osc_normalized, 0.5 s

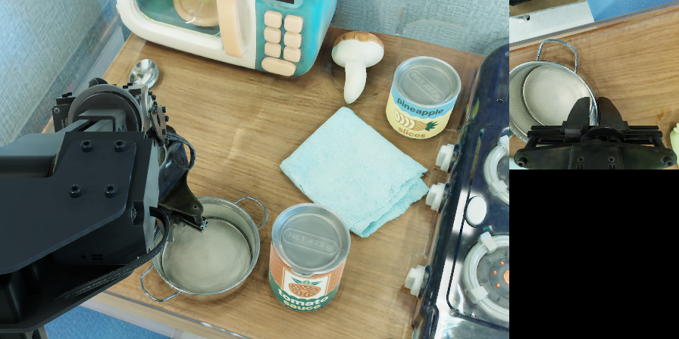R 266 98 29, -3 -10 -99, 17 98 -11, 8. Camera 11 -97 609, 50 20 -84, 38 -92 0

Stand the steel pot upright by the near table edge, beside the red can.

[-0.003, -0.001, -0.001, 0.000, 0.000, 0.000, 1.00]
